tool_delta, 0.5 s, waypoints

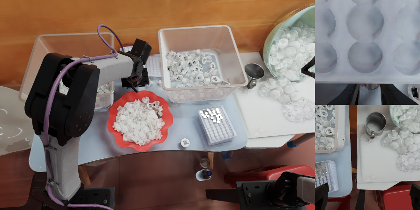R 420 338 268, -2 88 47, 100 -1 6, 90. L -77 636 418, -4 93 37, 99 -2 16, 23. Camera 652, 2 90 44, 100 -2 0

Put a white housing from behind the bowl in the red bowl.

L482503408503495501495
